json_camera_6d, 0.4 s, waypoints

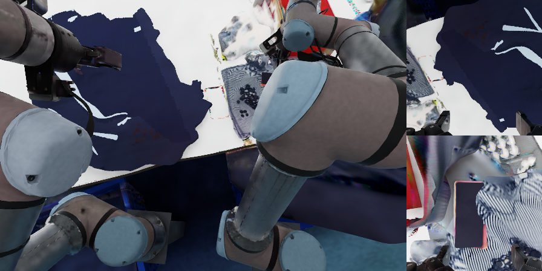R 293 -279 848, 3 37 93, -12 92 -37, 83. L -238 -164 484, 9 -13 99, -99 -8 9, 88. Camera 819, -3 -38 -93
{"right": {"position": [0.293, -0.279, 0.848], "rotation": [0.992, 0.103, -0.075, -0.124, 0.922, -0.368], "gripper": 0.083}, "left": {"position": [-0.238, -0.164, 0.484], "rotation": [-0.064, 0.989, 0.134, -0.993, -0.076, 0.085], "gripper": 0.088}}

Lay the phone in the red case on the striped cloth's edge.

{"right": {"position": [0.290, -0.282, 0.831], "rotation": [0.992, 0.103, -0.075, -0.123, 0.922, -0.368], "gripper": 0.084}, "left": {"position": [-0.238, -0.164, 0.484], "rotation": [-0.064, 0.989, 0.134, -0.993, -0.076, 0.085], "gripper": 0.088}}
